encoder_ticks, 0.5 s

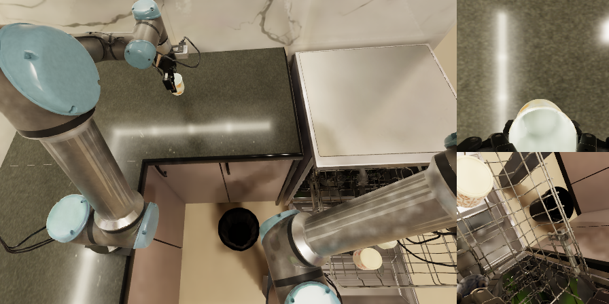R joints 22 -52 115 -128 -74 -54, 398 -548 743, 1 49 -87, 13 86 49, 88. L joints -85 -109 -106 -54 90 -95, 577 319 939, 0 0 -100, -94 -34 0, 66. Camera 33 -155 1662, 40 21 -89, 33 -94 -7
2302,1456,3358,594,1203,1438,88,1081,803,841,1431,3072,969,66

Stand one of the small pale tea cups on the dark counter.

2394,1647,3234,334,1070,1258,88,1081,803,841,1431,3072,969,26
